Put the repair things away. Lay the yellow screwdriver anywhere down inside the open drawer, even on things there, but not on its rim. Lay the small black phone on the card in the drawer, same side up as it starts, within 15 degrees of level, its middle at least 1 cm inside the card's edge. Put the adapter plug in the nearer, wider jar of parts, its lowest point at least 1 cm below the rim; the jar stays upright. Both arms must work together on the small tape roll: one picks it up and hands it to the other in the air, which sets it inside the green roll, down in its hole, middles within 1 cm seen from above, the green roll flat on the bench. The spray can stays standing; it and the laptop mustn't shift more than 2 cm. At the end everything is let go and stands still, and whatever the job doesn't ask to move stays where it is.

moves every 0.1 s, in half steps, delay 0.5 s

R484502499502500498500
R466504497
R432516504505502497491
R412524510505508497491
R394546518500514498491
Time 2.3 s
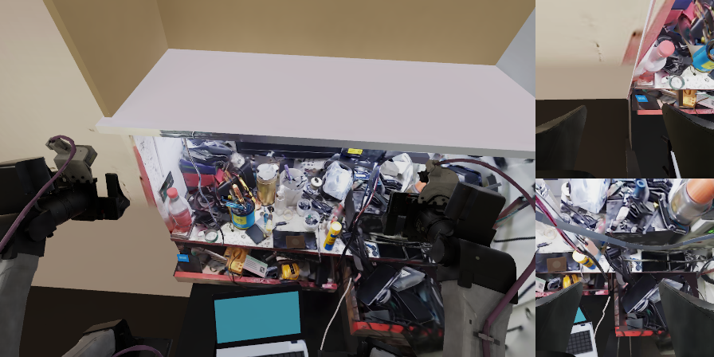C548 R585625336510554584599499489087 L408624345506554584600498494087

R394562527497524497500
R398566536499528496493
R405568545501532496495
R412570559503532497492
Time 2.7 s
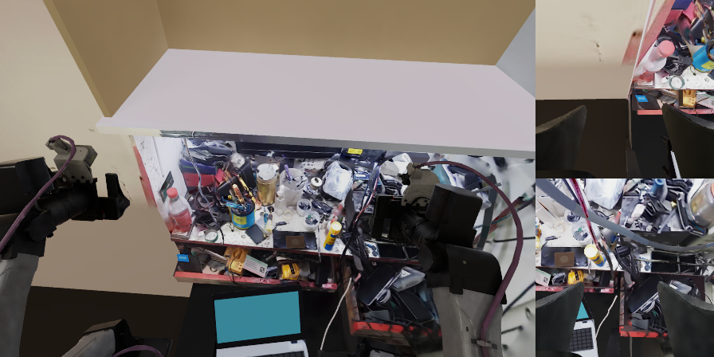C548 R575628337504555584600498497081 L408624345506554584600498494087

R414572568505528497495
R412562577508524500493
R405560582510520500495
R405562584510518500492
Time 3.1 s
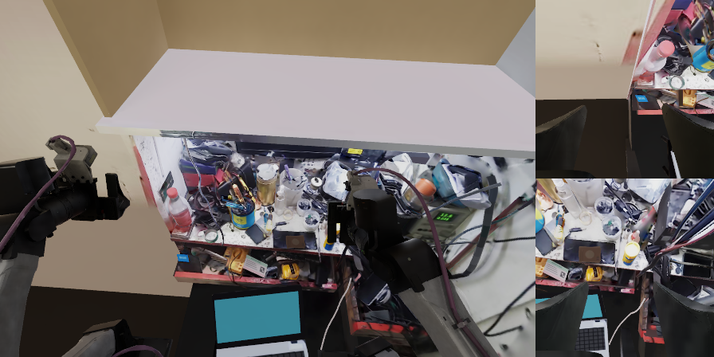C548 R551639341502558581600494502072 L408624345506554584600498494087

R402554588512514502495
R412558588512512502495
R421568585510512502500
R440574569508510502500
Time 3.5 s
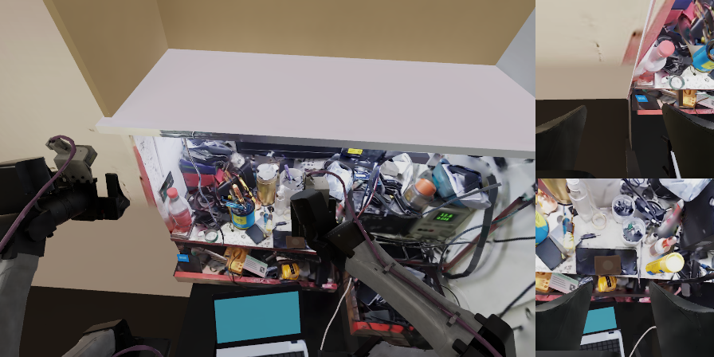C548 R534655352510560579599490495063 L408624345506554584600498494087

R455570556508508502500
R471544539508508502500
R478520528509506504500
R481492524511506506500
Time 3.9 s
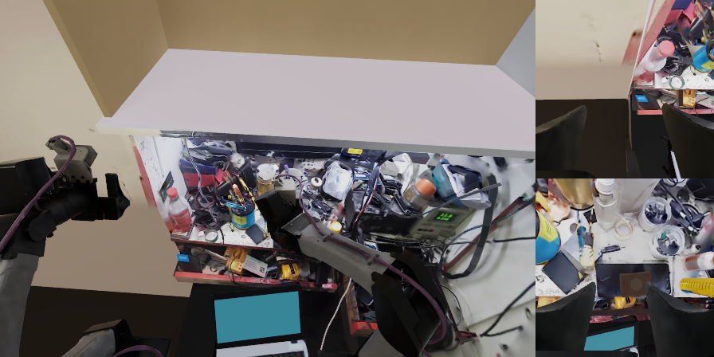C548 R518672365514561578599486492056 L408624345506554584600498494087

R483480521513506507500
R486480517511506504500
R486480517511506504500
R488482516509506504500
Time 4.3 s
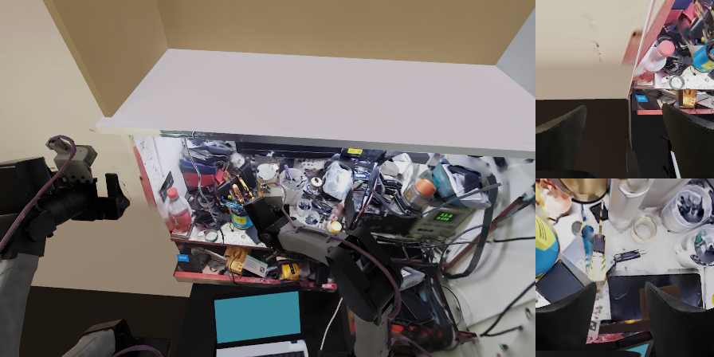C548 R513688371517562576598483492055 L408624345506554584600498494087

R486482516509506504500
R489482514509504504500
R492486510507502504500
R497492505
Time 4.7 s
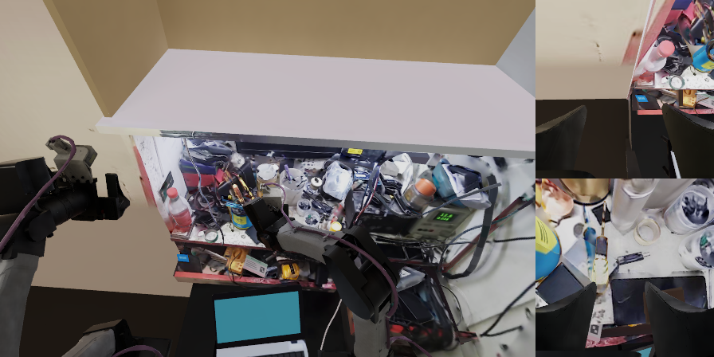C548 R513689371517562577598484491055 L408624345506554584600498494087

R500496502
hold
hold
hold
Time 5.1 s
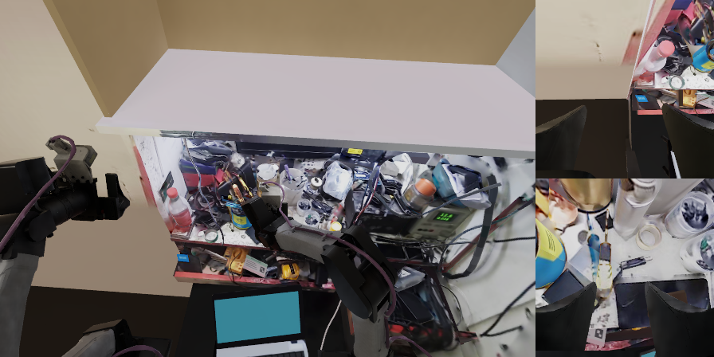C548 R512687373517559579598486489055 L408624345506554584600498494087

R495508503500500500493
R492516507498502500493
R487536512498502500493
R483550515
R485554513
R488550510498502500500
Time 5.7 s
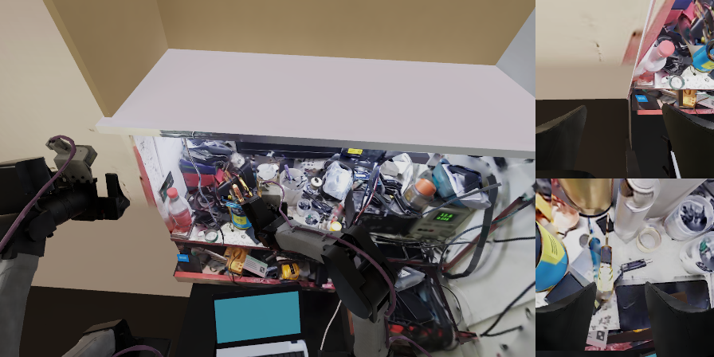C548 R511687374518558579598487488054 L408624345506554584600498494087

R492534507
R495520505
R497510503
R498504502
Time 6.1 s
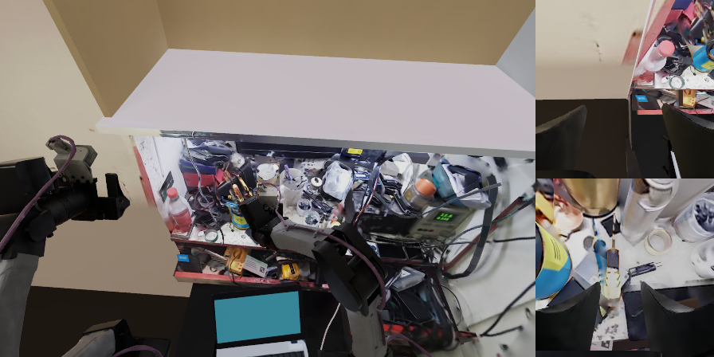C548 R509691376518558579598487487046 L408624345506554584600498494087

hold
hold
hold
hold
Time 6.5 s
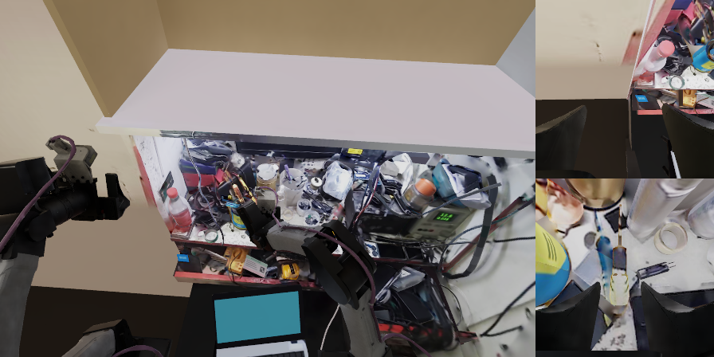C548 R508698377519559579598487487046 L408624345506554584600498494087

hold
hold
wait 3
R500500500500500500460
R500500500500500500460
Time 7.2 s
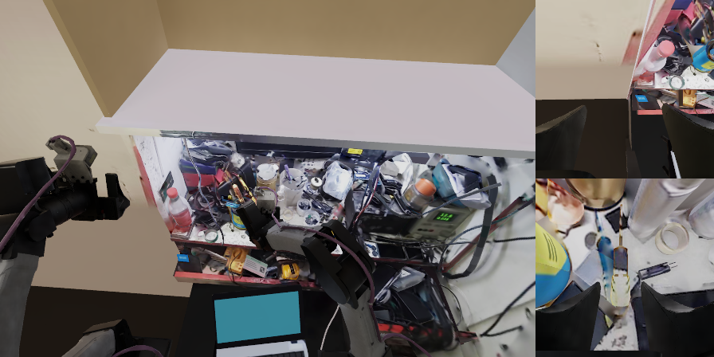C548 R508698377519559579598487487046 L408624345506554584600498494087

R500500500500500500475
R500502500500500500483
R500502500500500500483
R500502500498500500483
R500472500502500502490
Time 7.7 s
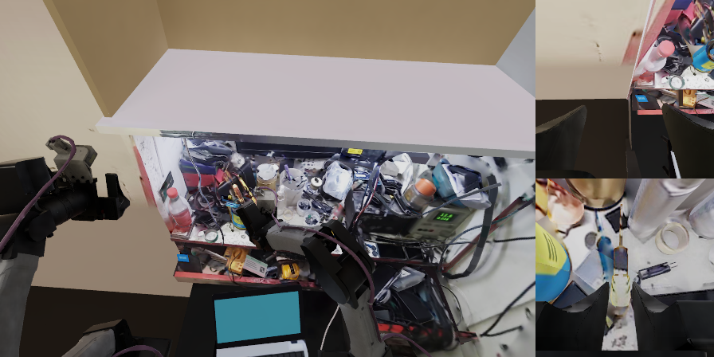C548 R508698377519559579598487486022 L408624345506554584600498494087

R500444500505500505490
R505430487507494506490
R509414475509486508490
R517418450507468508490
R521438429503452507490
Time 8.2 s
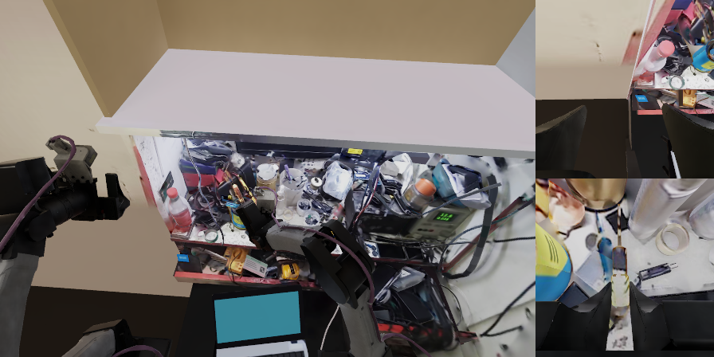C548 R507698377519559579598487486018 L408624345506554584600498494087

R525466411500438502490
R525484403498428502490
R523496401498422500490
R525502399498420500490
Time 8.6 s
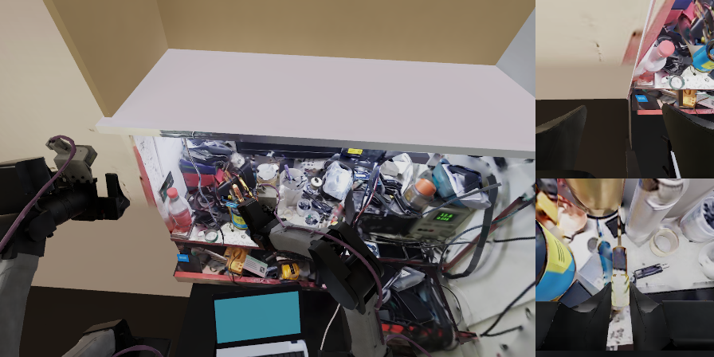C548 R508690376515556581599490488018 L408624345506554584600498494087

R520506398500418500490
R516508395502416502490
R511516398501418504490
R509522400503420505490
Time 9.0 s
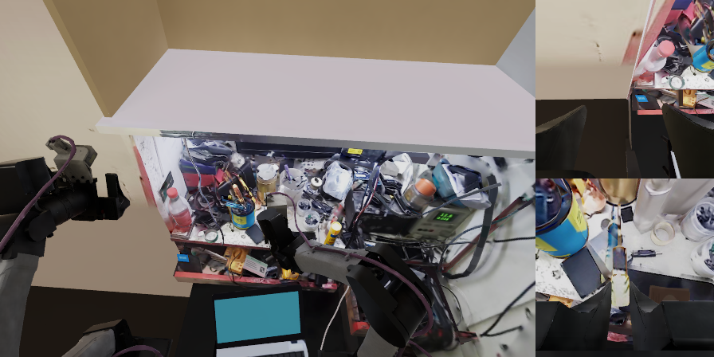C548 R511684363489553584599496515018 L408624345506554584600498494087

R502560413497434503490
R500592422494444501490
R499616445492462498490
R505626458491474496490
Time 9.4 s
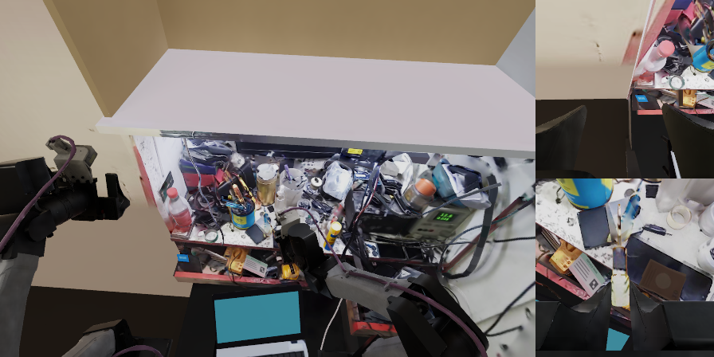C548 R516684351464553577590497544018 L408624345506554584600498494087

R508608473490484498490
R510594482490488498490
R510566484492490498490
R508546483494492499490
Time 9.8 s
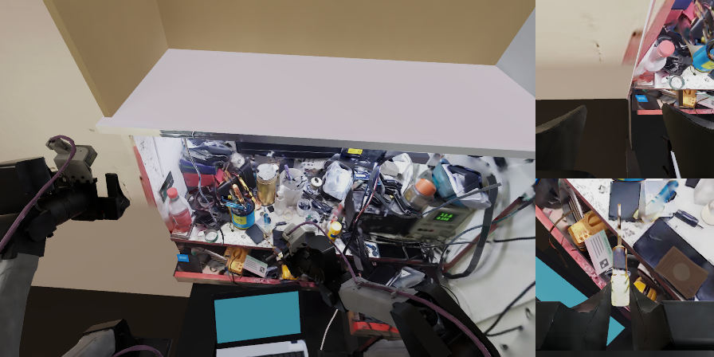C548 R517693341441550563572499569018 L408624345506554584600498494087

R504518489498492500490
R504506491500492502490
R504498493500492502490
R504498493500494502490
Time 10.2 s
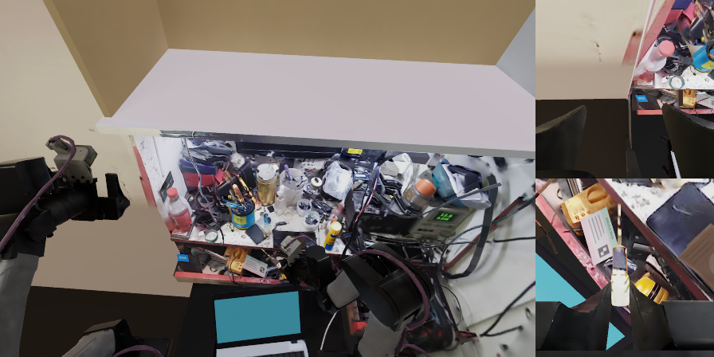C548 R517710340438553558568500573018 L408624345506554584600498494087

R502496492500494502490
R502496492500494502490
R502496492
R502498492
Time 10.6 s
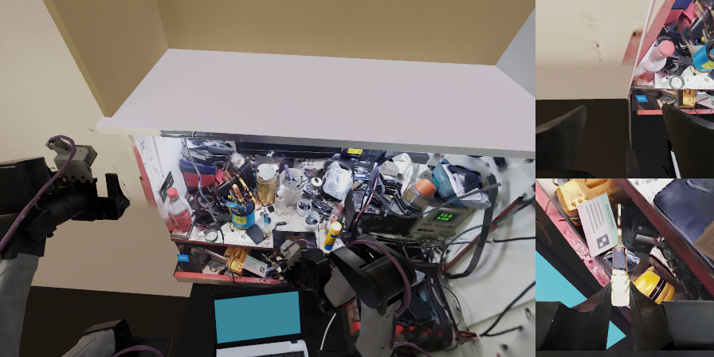C548 R518714339438554557568501573018 L408624345506554584600498494087

R502498492
R501498494
R503498495
R503498497
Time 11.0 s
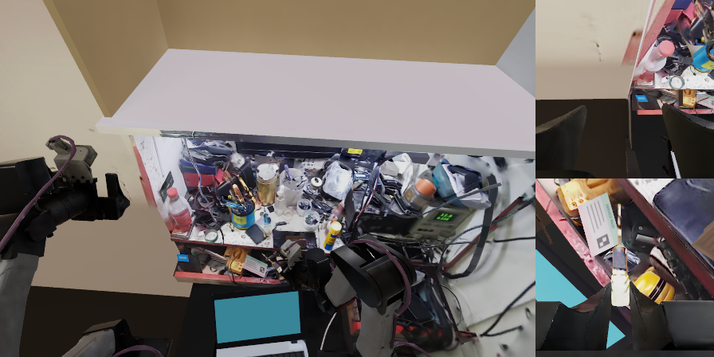C548 R518714339437554556567501574018 L408624345506554584600498494087

hold
hold
hold
R501510506
